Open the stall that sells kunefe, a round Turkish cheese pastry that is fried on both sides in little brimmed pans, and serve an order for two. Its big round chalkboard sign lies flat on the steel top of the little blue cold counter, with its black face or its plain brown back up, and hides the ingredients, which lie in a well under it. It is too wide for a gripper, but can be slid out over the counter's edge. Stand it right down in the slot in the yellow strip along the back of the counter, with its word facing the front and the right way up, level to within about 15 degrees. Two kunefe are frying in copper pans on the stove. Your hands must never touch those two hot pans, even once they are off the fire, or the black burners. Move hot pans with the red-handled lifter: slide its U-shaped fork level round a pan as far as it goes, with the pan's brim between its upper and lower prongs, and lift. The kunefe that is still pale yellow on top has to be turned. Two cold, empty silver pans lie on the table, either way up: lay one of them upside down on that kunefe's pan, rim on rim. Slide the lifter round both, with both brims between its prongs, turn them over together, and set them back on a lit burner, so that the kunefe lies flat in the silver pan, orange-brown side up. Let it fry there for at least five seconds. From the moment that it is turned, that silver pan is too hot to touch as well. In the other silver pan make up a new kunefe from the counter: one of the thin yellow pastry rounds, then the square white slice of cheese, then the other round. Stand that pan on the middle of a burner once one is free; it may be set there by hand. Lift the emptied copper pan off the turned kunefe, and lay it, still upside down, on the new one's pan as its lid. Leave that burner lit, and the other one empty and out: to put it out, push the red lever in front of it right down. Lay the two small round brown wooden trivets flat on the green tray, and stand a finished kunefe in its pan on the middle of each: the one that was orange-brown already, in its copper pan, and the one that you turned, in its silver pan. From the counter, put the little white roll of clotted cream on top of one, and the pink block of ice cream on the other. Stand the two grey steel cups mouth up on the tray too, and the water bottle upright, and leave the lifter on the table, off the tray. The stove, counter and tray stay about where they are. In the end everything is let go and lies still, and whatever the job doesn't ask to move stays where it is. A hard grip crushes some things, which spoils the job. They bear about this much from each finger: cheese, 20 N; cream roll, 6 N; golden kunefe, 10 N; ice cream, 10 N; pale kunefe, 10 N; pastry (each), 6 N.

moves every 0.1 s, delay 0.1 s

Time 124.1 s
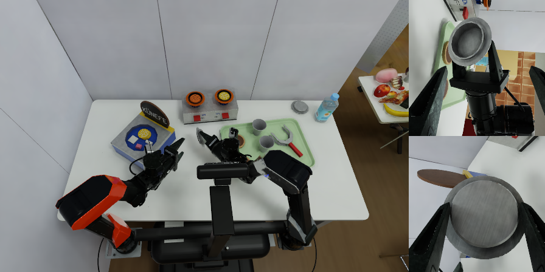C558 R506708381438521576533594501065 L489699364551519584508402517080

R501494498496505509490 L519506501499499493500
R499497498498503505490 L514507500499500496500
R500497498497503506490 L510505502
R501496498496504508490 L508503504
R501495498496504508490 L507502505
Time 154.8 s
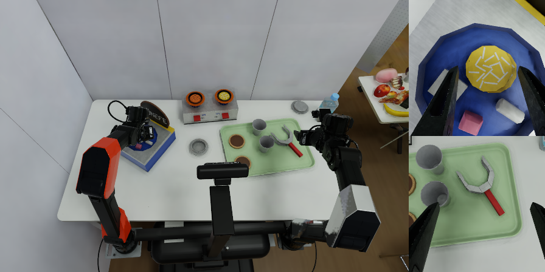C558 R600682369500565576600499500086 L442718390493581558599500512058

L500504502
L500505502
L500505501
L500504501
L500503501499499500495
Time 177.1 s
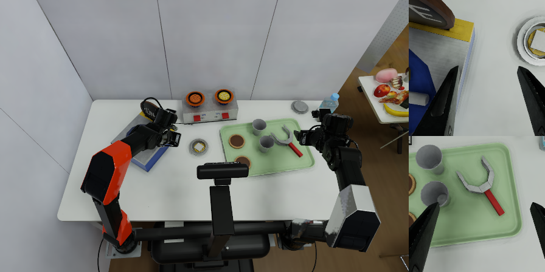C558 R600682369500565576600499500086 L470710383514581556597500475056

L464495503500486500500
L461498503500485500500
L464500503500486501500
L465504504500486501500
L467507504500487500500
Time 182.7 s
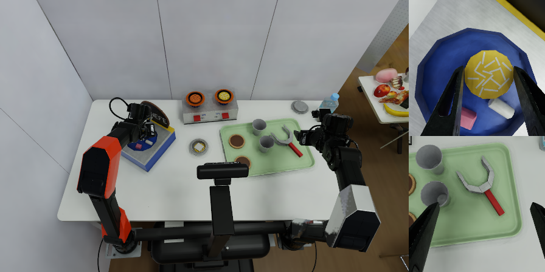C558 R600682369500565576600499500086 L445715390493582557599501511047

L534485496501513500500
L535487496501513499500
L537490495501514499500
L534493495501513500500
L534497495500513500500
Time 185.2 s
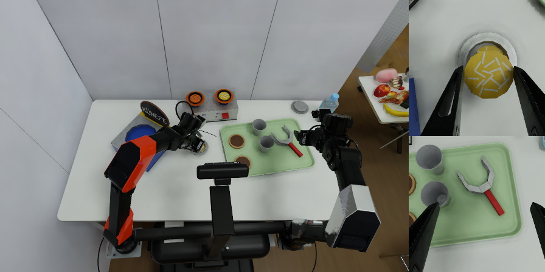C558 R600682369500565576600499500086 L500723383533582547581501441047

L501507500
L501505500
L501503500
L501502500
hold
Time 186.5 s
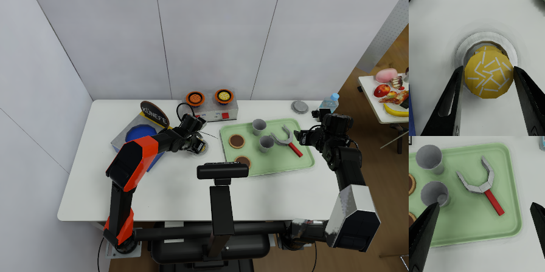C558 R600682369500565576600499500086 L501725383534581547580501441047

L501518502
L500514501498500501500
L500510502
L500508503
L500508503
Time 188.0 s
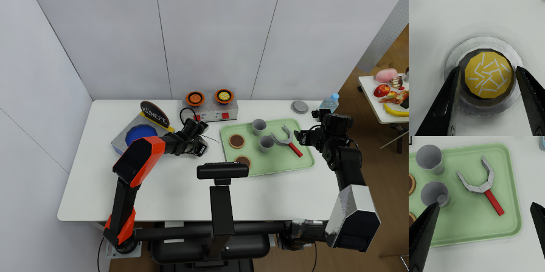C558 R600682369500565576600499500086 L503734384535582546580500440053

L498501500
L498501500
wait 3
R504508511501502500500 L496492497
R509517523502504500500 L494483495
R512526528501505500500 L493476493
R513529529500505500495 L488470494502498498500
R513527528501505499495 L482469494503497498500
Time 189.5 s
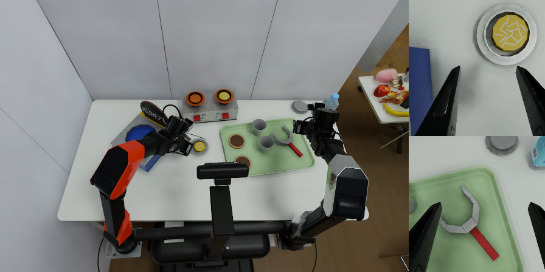C558 R609699393512558580599498486082 L485720378530582549585501447053

R508519518500504500500 L477483498504496498500
R510519523502505500500 L472483497503495498500
R511524528502505500500 L465480497504493497500
R507521518 L477483498504495497500
R507520518500503500500 L477483497504495498500
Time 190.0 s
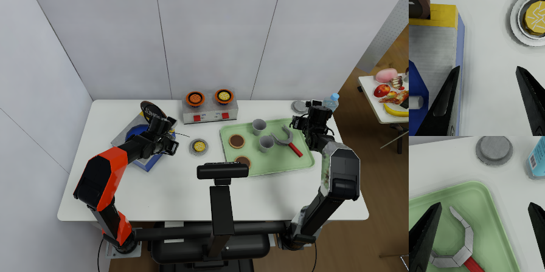C558 R613708403518557580598498479082 L471714377526579555589502455053

R509518523502504499500 L472483497503495498500
R511523527502505499500 L464481497503493498500
R507520519 L476484498504495498500
R507518519501503500500 L477484497504495499500
R509517523502504500500 L472483497503495499500
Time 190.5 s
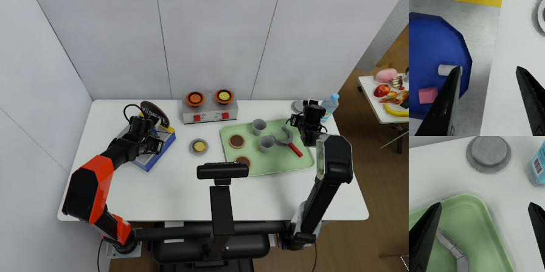C558 R617716413524554581596498473082 L459710375523578559593502462053

R511521528502504500500 L465480497504493498500
R507519519 L476484498504495498500
R506515516501502500500 L476484498504495499500
R508512516502503500500 L472485496503495499500
R509512519502503500500 L465481496504493498500
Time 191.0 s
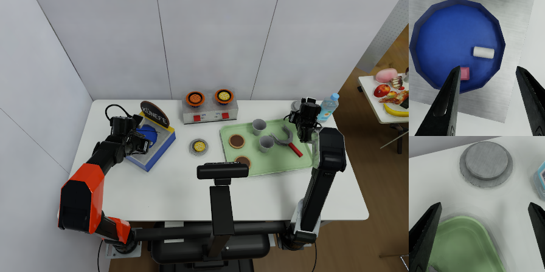C558 R621722423528551581595499468082 L444705372518576562596501471053

R506513513 L476484498504495499500
R504508509 L475484499504495499500
R504504507 L472483498503495499500
R504502508 L466481497504492499500
R503503506 L476484498504495499500
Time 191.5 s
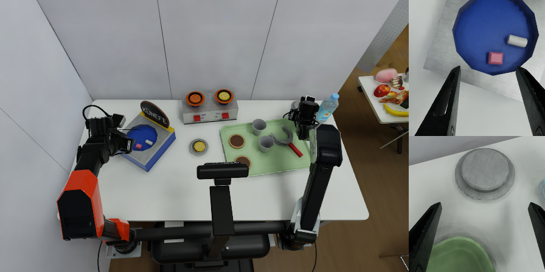C558 R623726428529551581594499467082 L430699371513574566598500480053

R501504503 L480487498503496500500
R501503501 L482488499503496500500
R501501501 L483488500503496500500
L486490500503497500500
R501500501 L489491500
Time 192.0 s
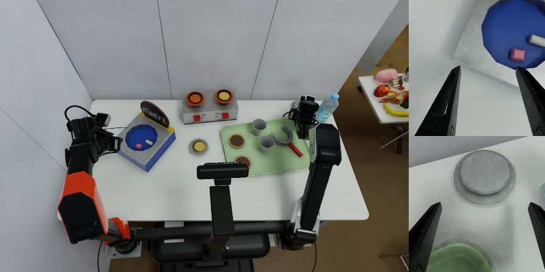C558 R623727429529551581594499467082 L421695369509572569599500486053

R501501501 L491492500
L492493500502499499500
L493493500502498499500
R500500501 L493494500
L493494501
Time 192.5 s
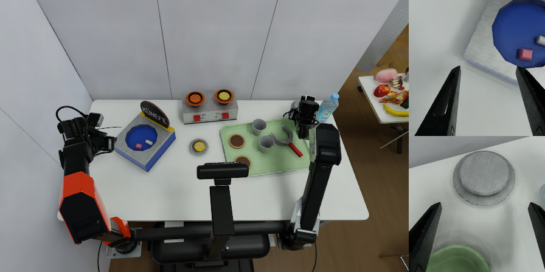C558 R623727429529551581594499467082 L417693368508571570599500488053

L495495502501499500500
L498497502
L500497501
L501497501
L501497501
L501497501
L501497501
L500498501
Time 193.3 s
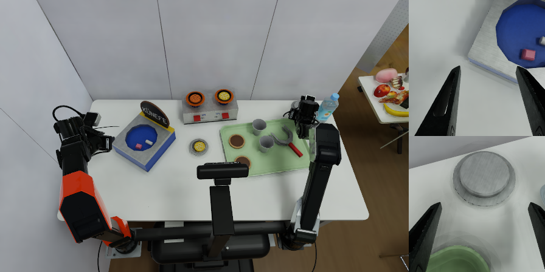C558 R623727429529551581594499467082 L416692368508571570599500489053

hold
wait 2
R505507513
R510514525
R510515521
R509516518
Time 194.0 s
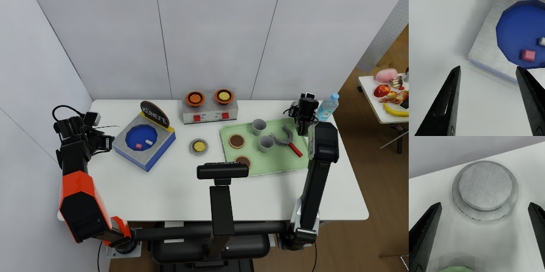C558 R626731436529551581594499466082 L416692369508570570599500489053

R508513519
R507508519
R506509513
R504506508
R503502505
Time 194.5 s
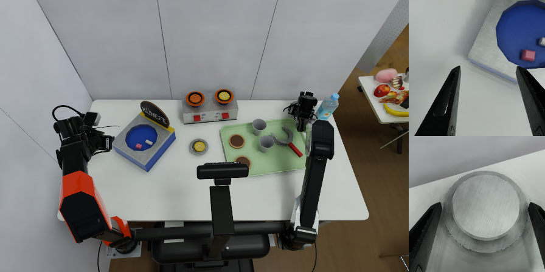C558 R628735442529551581594499466082 L416692369508570570599500489053

R502501502500501499462
R501501501500501499462
R500501500500500500475
R500501500500500500480
R500501500500500500480
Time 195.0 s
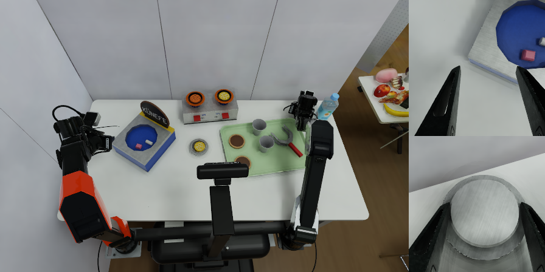C558 R629735443530551581594499466065 L416692369508570570599500489053

R500501500500500500480
R499492500
R500483500
R500476500
R500470501
R500475502
R500484502
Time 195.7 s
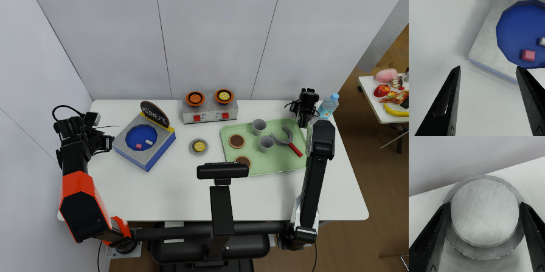C558 R628729443530552580594499466065 L416692369508570570599500489053

R500493501
R500495500
R500495500
R500495501
R500495501
R500496500
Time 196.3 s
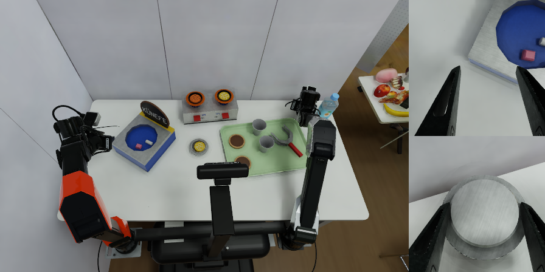C558 R628728443530552580594499466065 L416692369508570570599500489053

R500497500
hold
hold
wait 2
R486496497500496500490
R472491493500493500490
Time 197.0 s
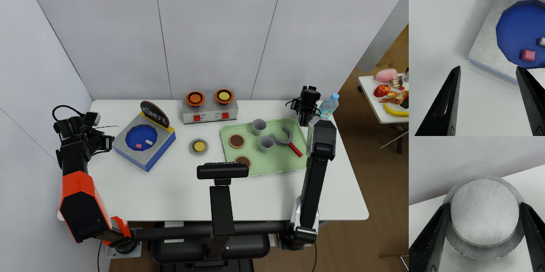C558 R628727443529551581594499466065 L416692369508570570599500489053

R463486491500491500490
R473488495501493500490
R475489494501494500490
R472490492500493499490
R463489490499491500490
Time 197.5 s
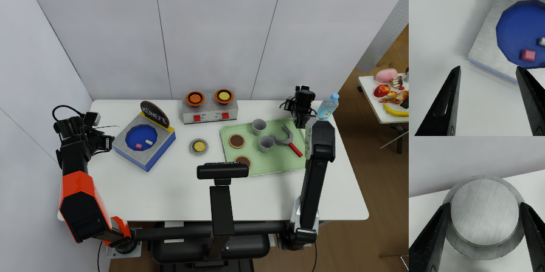C558 R615722439520551583597499478065 L416692369508570570599500489053

R473490495500493500490
R476490494500494500490
R473491491500493500490
R464489489500491500490
R473491494500494500490
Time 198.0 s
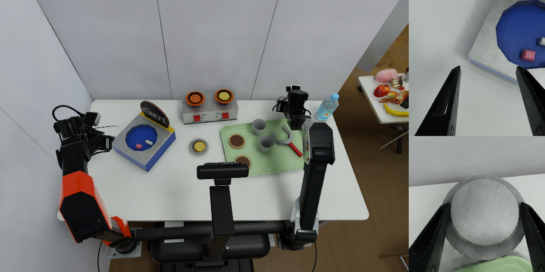C558 R600718435509551585600499490065 L416692369508570570599500489053

R475490494500494500490
R471491492500493500490
R464487490500491500490
R474491493500493500490
R476491493500494500490
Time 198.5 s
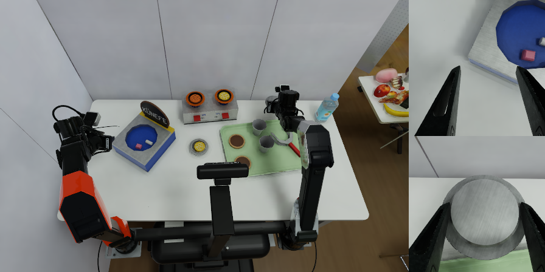C558 R586712431499551586600499502065 L416692369508570570599500489053

R472491492500493500490
R463488490499491499490
R474491493500494500490
R476491494500494500490
R472490492500493500490
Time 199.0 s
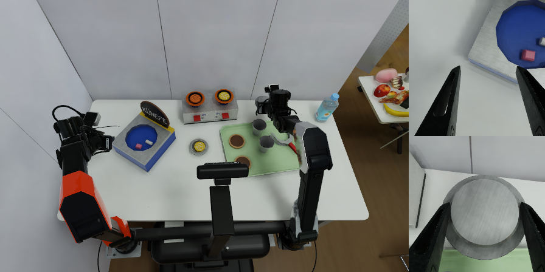C558 R575709428491551585599499511065 L416692369508570570599500489053

R463488490500491500490
R473489494501493500490
R476489494501494500490
R472490492500493500490
R463487490500491500490
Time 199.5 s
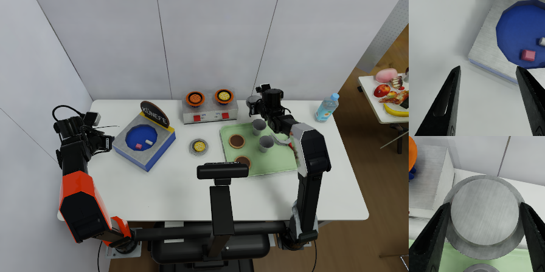C558 R562705424481552583597499523065 L416692369508570570599500489053

R474489494500493500490
R476490494500494500490
R473490493500493500490
R467489492500492500490
R475491494501494500490
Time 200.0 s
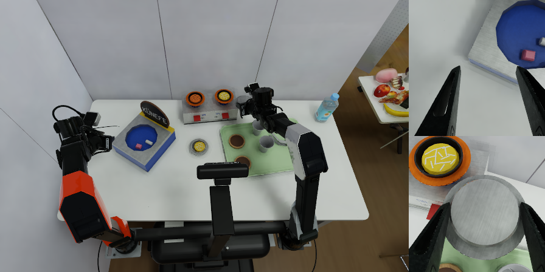C558 R547700420471552580594499535065 L416692369508570570599500489053

R481494497501495500490
R483498499500496500490
R483499500499496500490
R485500500499497499490
R489502500
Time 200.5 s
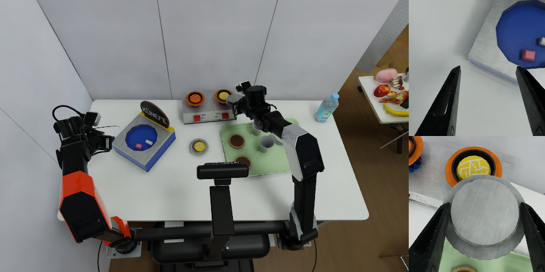C558 R540697419466551579591499540065 L416692369508570570599500489053

R492503502500498500490
R494505504
R496505506
R497505505
R497504504
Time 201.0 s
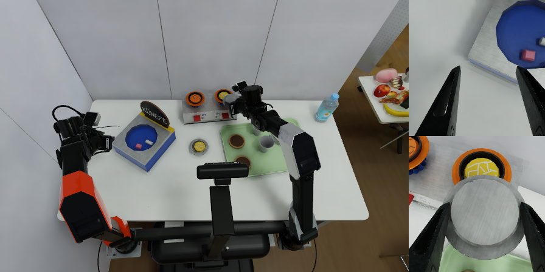C558 R538699420465551578591499542065 L416692369508570570599500489053

R497504504
R498502503
R498501502
hold
hold
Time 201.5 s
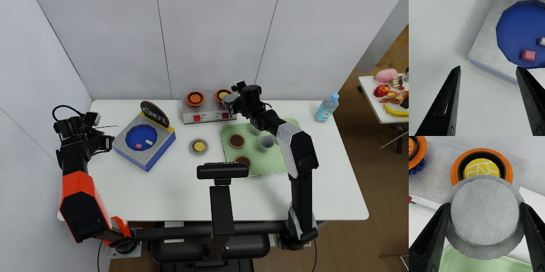C558 R537700421465551578591499542065 L416692369508570570599500489053

hold
hold
R493502513
R488502523
R488504523
R490507519
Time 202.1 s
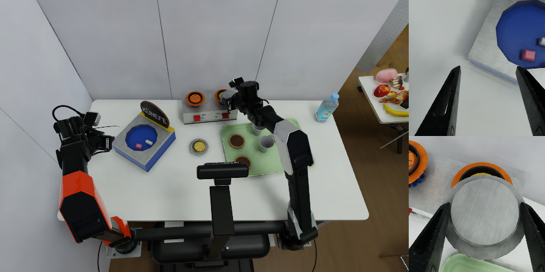C558 R534699428464550579591499542065 L416692369508570570599500489053

R491506516
R492503515499500500490
R493503512
R496502509
R497505506
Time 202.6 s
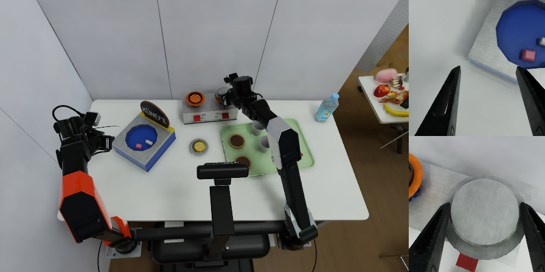C558 R530701434464552578591499542065 L416692369508570570599500489053

R498506504
R498507504
R498506504
R498506503
R499506501
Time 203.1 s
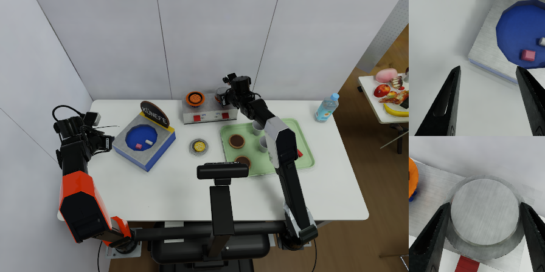C558 R530703435464552578591499542065 L416692369508570570599500489053

R500504500500500500516
R500502499500500500516
R500502499500500500513
R500502499
R500502499
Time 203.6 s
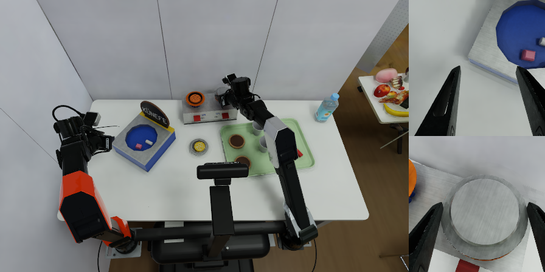C558 R530704436464551578591499542079 L416692369508570570599500489053

hold
hold
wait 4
R505491488
R510481477
R518480470
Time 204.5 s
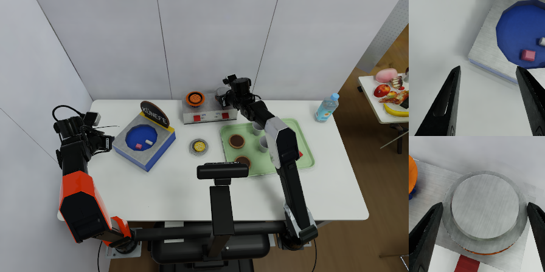C558 R531703432464553577591499542079 L416692369508570570599500489053

R522481470
R524487471500499500500
R530495474
R533499477501499500500
R534503477
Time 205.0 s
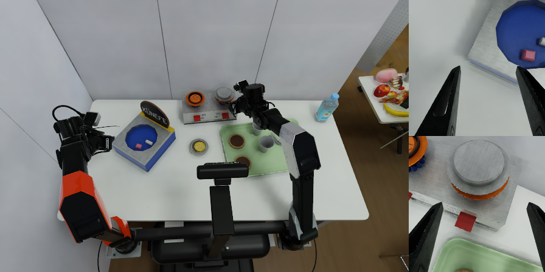C558 R542699419462552577589499545079 L416692369508570570599500489053

R524502484
R523501484501499500464
R527502481501498501464
R535504477501500500476
R526500484501501500495
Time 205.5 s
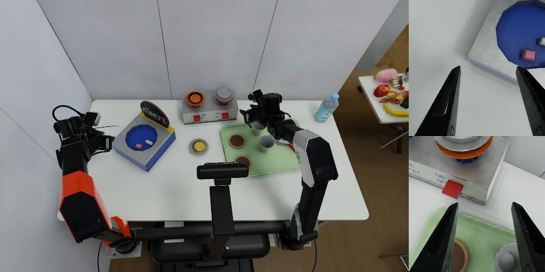C558 R555702409460552576588499547044 L416692369508570570599500489053

R523501484501500500500
R527502482501499500500
R534505477500499500500
R525501485
R524501485
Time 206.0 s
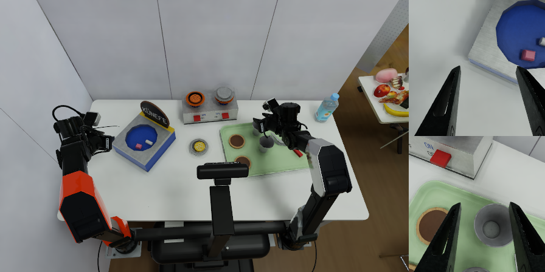C558 R567704401459552575588500548044 L416692369508570570599500489053

R527502481501499500500
R534505477
R525501485
R523501485501500501500
R526502482
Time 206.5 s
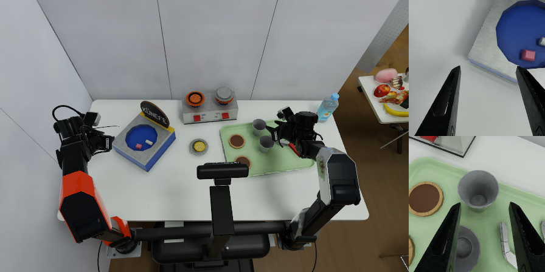C558 R577706392456551574586500552044 L416692369508570570599500489053

R534505478501500500500
R524503484
R524503484
R527504481501499500500
R534505478
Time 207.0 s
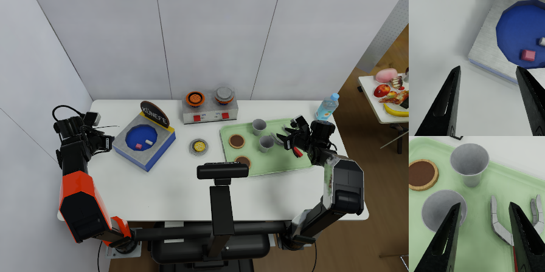C558 R590708384454550573584499554044 L416692369508570570599500489053

R524504484
R523503484500501500500
R526504481500499500500
R534506478499500501500
R524504485
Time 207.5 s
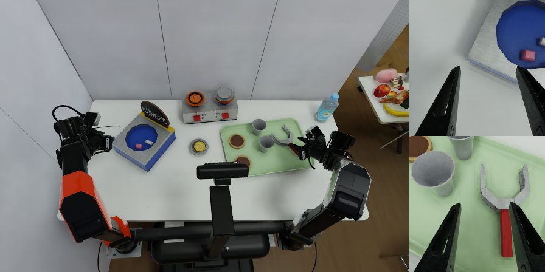C558 R602711374452550572583499556044 L416692369508570570599500489053

R525503486
R527504483501500500500
R531505482
R525505486499501501500
R520504489
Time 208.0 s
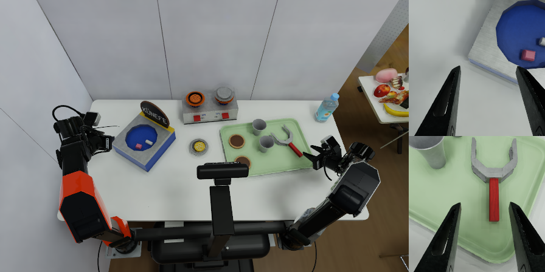C558 R613713366451549572582499557044 L416692369508570570599500489053

R518504492
R515505493500500501500
R513504495
R510503497
R506503501
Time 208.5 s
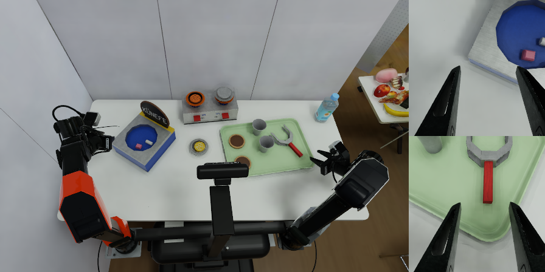C558 R619715363450549571582500557044 L416692369508570570599500489053

R502503504
R499504506
R498503504
R498502503
R499502503
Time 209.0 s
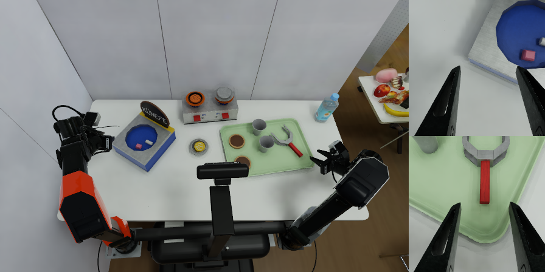C558 R619716364450549572582500557044 L416692369508570570599500489053

R499502503
R500501501
hold
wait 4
R497512507
R493525514
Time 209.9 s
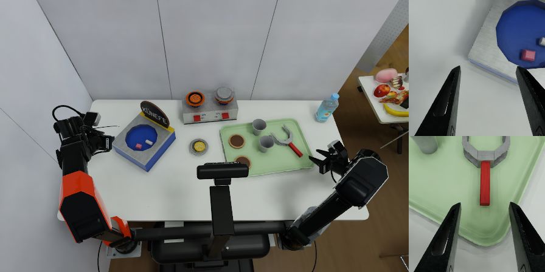C558 R619717366451548573583499556044 L416692369508570570599500489053

R489529514
R488531514
R490530515
R491523509
R493517505
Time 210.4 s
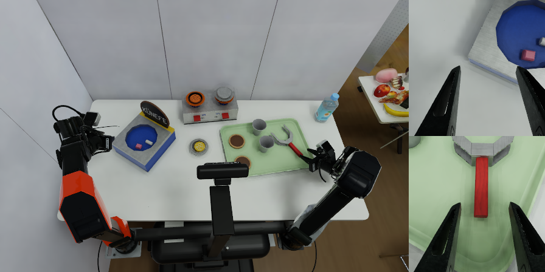C558 R614731373451549572582499557044 L416692369508570570599500489053

R495514506
R496511506
R497509503
R498505501500501500460
R498502500500501500460
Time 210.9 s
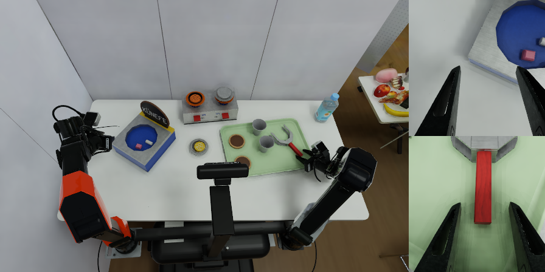C558 R613734375451549573583499556030 L416692369508570570599500489053

R498501500499500501471
R499500500500499500486
R499501500500499500486
R499501500499500501485
R500486500
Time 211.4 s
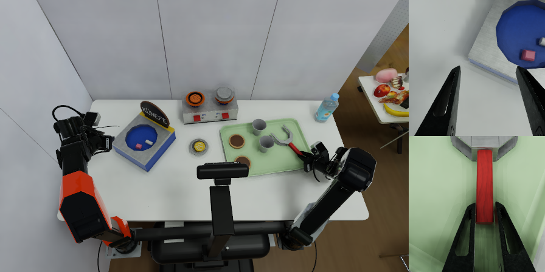C558 R613735375451549572583499556016 L416692369508570570599500489053

R499471500
R500473501
R502483503504500497490
R501495501
hold
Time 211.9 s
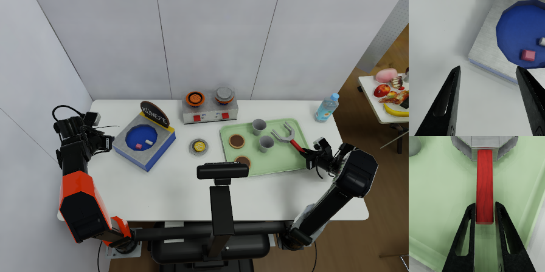C558 R613728375451550572583500556016 L416692369508570570599500489054

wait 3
R492476502
R484453503
R472439507502498498490
R466441508503498497490
R455452508502498498490
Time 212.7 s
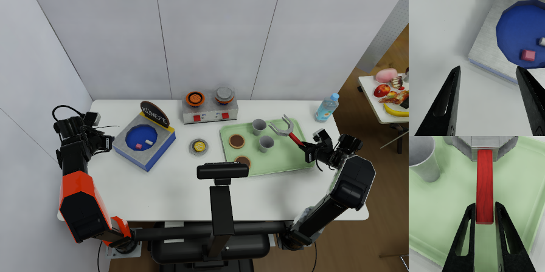C558 R604711376451551571583502556016 L416692369508570570599500489054

R450460508
R452473507502498498490
R458481506502498498490
R461488506
R472490505
